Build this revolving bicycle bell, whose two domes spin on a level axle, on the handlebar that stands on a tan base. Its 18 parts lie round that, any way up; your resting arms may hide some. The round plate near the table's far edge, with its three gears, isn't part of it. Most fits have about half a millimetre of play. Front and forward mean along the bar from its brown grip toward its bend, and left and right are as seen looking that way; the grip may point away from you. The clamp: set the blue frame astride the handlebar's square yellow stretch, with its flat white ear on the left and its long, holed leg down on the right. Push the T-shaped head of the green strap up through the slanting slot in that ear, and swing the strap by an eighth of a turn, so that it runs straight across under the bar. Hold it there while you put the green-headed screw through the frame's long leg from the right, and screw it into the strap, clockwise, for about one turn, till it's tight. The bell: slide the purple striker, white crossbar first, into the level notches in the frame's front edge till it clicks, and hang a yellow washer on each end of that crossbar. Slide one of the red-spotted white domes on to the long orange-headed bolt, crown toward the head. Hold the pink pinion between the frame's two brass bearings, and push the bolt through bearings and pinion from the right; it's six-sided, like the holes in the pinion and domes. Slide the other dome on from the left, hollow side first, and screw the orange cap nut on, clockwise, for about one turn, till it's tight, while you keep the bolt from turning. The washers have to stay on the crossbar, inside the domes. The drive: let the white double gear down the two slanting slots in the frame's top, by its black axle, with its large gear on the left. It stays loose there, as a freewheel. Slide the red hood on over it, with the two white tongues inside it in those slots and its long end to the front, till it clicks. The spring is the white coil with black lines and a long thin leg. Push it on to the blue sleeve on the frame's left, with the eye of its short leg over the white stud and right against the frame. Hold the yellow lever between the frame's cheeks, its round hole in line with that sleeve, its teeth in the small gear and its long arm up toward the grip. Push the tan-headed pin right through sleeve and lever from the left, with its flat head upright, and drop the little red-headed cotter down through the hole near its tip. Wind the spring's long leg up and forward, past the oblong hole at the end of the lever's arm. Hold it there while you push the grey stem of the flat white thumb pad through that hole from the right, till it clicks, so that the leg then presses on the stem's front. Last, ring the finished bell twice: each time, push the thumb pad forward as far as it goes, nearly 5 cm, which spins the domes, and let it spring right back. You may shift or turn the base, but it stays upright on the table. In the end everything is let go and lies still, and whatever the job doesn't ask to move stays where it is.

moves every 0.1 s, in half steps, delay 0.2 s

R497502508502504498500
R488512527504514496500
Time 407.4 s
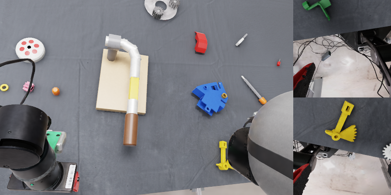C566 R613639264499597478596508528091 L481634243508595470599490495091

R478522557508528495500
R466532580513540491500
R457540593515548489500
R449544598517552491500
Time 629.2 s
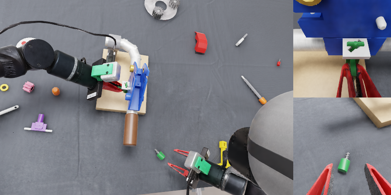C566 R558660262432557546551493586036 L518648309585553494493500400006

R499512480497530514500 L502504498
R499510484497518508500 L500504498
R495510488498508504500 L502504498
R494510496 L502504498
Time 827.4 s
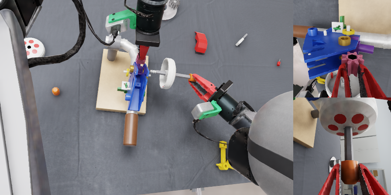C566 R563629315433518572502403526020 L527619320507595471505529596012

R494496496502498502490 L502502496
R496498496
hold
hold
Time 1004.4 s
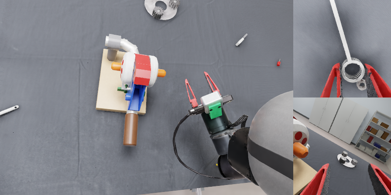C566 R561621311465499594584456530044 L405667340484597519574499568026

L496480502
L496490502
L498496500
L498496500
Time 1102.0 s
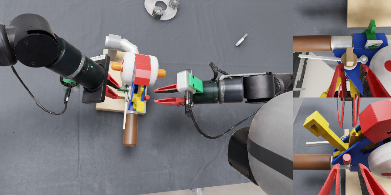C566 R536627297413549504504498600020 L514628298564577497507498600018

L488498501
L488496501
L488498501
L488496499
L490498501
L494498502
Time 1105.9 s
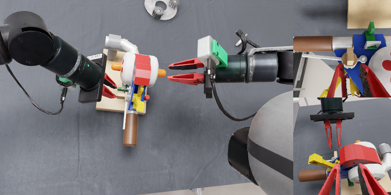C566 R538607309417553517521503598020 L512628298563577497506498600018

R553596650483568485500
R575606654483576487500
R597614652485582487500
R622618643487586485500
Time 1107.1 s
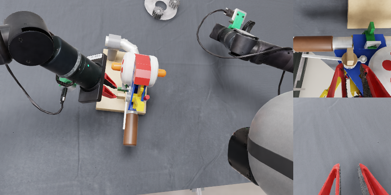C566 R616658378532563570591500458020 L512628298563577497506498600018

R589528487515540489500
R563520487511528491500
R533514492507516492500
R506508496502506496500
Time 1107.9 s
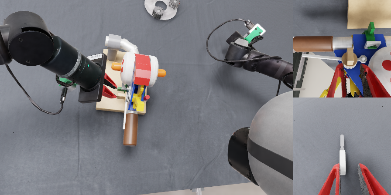C566 R639663376560551562572500430020 L512628298563577497506498600018

R496502500
R494502500
R496502500
hold
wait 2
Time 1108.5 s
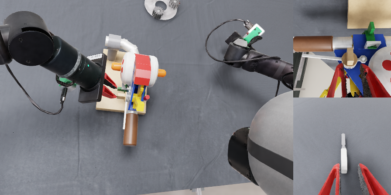C566 R638664376560551562572500431020 L512628298563577497507498600018

R502508506500500500510
R503514510500498502510
R501518510500498502505
R501518510
R498512506
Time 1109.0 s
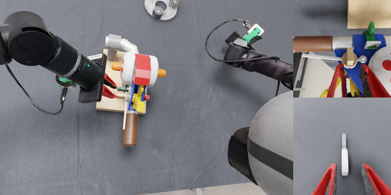C566 R639666378559551562572500431029 L512628298563577497507498600018

R496510506
R499510508
R503510508
R503508508
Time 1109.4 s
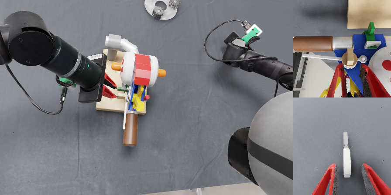C566 R639668379559551562572500431029 L512628298563577497507498600018

R501508508
R502508506
R500508504500496500500
R500506504
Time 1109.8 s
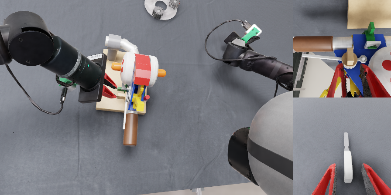C566 R640669380560551562572500431029 L512628298563577497507498600018

R504506504
R506504504
R504504504
R500504504
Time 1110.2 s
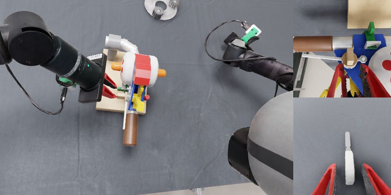C566 R641670381559551563573501431029 L512628298563577497507498600018

R500502504
R500502504
R502502504
R502504504
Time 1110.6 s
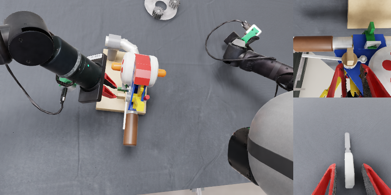C566 R641671382559551563573501431029 L512628298563577497507498600018

R502504504
R500504504
R500504504
R500504504
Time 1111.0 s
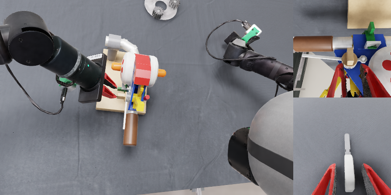C566 R642671382559551563573501431029 L512628298563577497507498600018

R500502504
hold
hold
hold
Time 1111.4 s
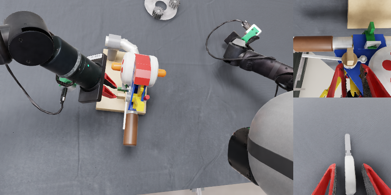C566 R643672383559551563573501431029 L512628298563577497507498600018

hold
hold
hold
R500500500500500500471
R500500500500500500471
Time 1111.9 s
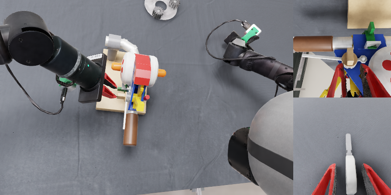C566 R642672383559551563573501432029 L512628298563577497507498600018

R500500500500500500485
R500500500500500500492
R500500500500500500492
R500500500500500500492
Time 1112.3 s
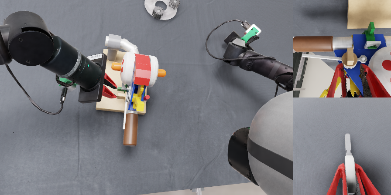C566 R642672383559551563573501432008 L512628298563577497507498600018

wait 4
R500498500498498500492
R496496504494488500492
R494490504490476499492
R490482499484464501492
R496470494484456499492
R501454486486448495492
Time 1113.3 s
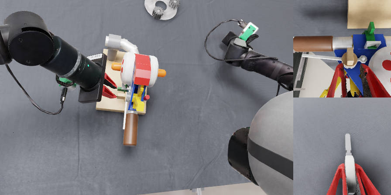C566 R636671383547556568584495447008 L512628298563577497507498600018

R500444474486444493492
R495436462491442491492
R490428449497440492492
R487426437499440492492
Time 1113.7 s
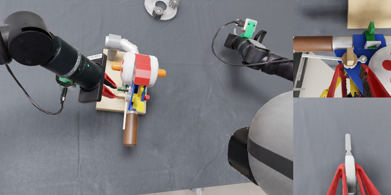C566 R629663379517562576599487488008 L512628298563577497507498600018

R489426431503444490492
R489426431505452492492
R491436435504462494492
R496450448506472494492
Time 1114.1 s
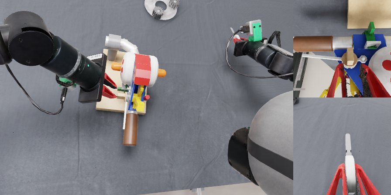C566 R621649366486562577593481531008 L512628298563577497507498600018

R503468466504484496492
R507484484502494498492
R508492497
R506496498
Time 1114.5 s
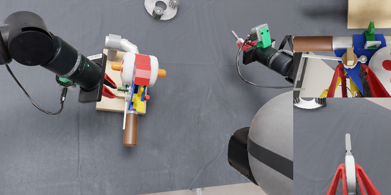C566 R619643359477560577587478543009 L512628298563577497507498600018

R504496498
R504498498
R504498498
hold
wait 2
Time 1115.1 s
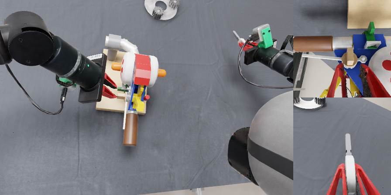C566 R620643359477560577587478543009 L512628298563577497507498600018

hold
R484500493500494500492
R440498469502480496492
R384498435503460492492
R335492400507442490492
R302484363511430491492
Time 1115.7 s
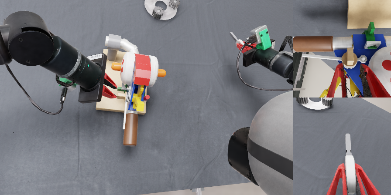C566 R611641353469559574580473554009 L512628298563577497507498600018

R296470332517424493492
R307454313520422497492
R334442305522424502492
R367434314522432506492
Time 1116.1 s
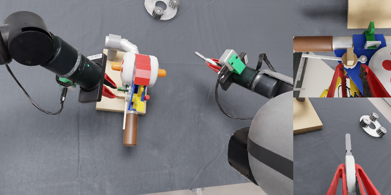C566 R574635323439555558541459582009 L512628298563577497507498600018

R402436334521442510492
R431444371517456509492
R462466419508474507492
R481486464502490504492
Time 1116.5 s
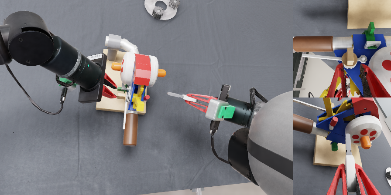C566 R554622292418545536508446584009 L512628298563577497507498600018

R493498489
R496500496
R496500498
R496500498
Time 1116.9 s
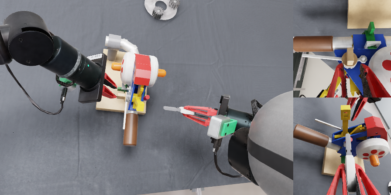C566 R552620288416543533505445584009 L512628298563577497507498600018

R496500498
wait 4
L504500496511508493500
L507500492523514486500
L505502488527514482500
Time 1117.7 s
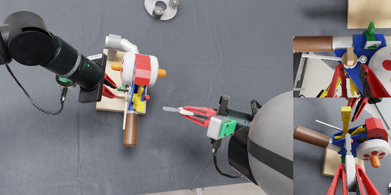C566 R551620287416543533505445584009 L512627299564577498510495599018

L503504486529514482500
L503504486527514482500
L503504484527514482500
L501506484527512482500
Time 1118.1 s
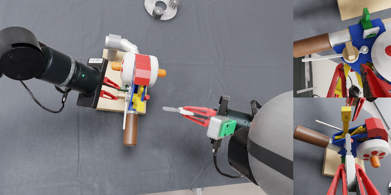C566 R551620287416543533505445584009 L514627297574567505519471594018

L499506484525512484500
L497508486525514484500
L497510490525514482500
L495514492523512482500
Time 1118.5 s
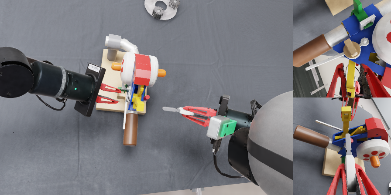C566 R551620287416543533505445584009 L514627295582556510526448582018

L492516493523512484500
L493514491523512484500
L492514493523512484500
L494516494523512484500
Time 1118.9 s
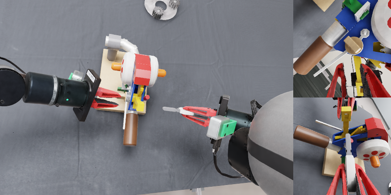C566 R551620287416543533505445584009 L514628293590543510527429565018

L497516492523514484500
L497516490523516484500
L497514492521516484500
L499514492523516484500
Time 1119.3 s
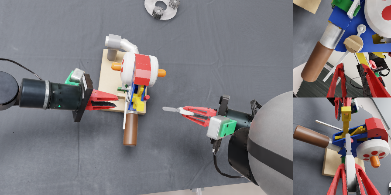C566 R551620287416543533505445584009 L512630292595531508524414545018

L499514492523516482500
L499514490523518482500
L499514492523518484500
L498512494523518484500
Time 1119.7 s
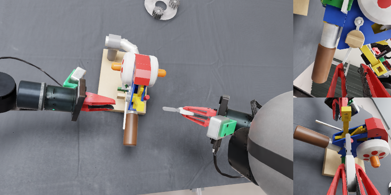C566 R551620287416543533505445584009 L511631290598518500518404523018

L498510494523516484500
L502508496513510489500
L502508494513510491500
L501508492517512487500
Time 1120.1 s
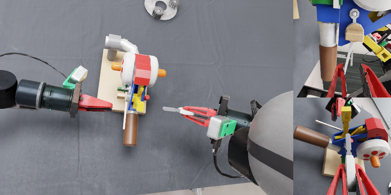C566 R551620287416543533505445584009 L510633289599510491510401505018

L500508494515510489500
L506508496506506494500
L508504497502504496500
L508504495
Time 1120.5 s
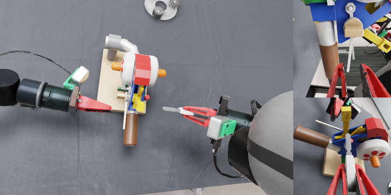C566 R551620287416543533505445584009 L510634289599505486504400494018

L508504495500502498500
L508504497
L508504497502502498500
L508504495
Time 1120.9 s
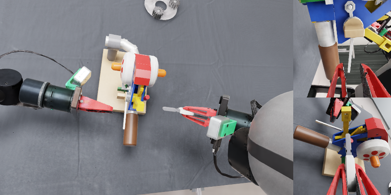C566 R551620287416543533505445584009 L511634288599504484503400492018

L508504495502502498500
L508504495
L508506495502502498500
L508506495
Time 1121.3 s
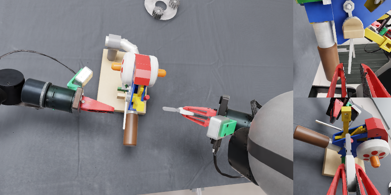C566 R551620287416543533505445584009 L512634288599504484502401490018

L508504495500504498500
L508504495
L506504496
L504504498
